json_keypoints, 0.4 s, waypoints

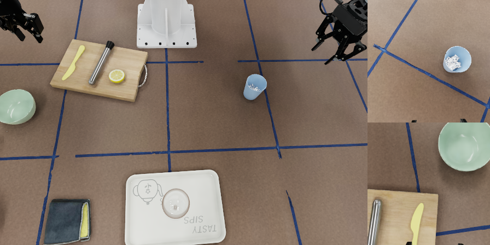R 259 -440 205, 1 4 -100, -21 -98 -4, 58. L 385 478 248, 6 -23 -97, -88 -47 6, 57. Camera 854 -11 808, -41 7 -91, 6 100 5
{"right": {"points": [257.5, -444.9, 324.9, 267.2, -402.5, 206.5, 250.8, -478.4, 203.5]}, "left": {"points": [377.8, 505.8, 364.9, 350.8, 460.5, 250.5, 418.5, 496.3, 246.1]}}

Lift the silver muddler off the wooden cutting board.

{"right": {"points": [183.6, -289.9, 317.1, 194.9, -251.8, 197.4, 172.1, -325.8, 196.7]}, "left": {"points": [350.9, 377.5, 367.8, 314.1, 335.0, 255.0, 390.4, 343.3, 253.2]}}
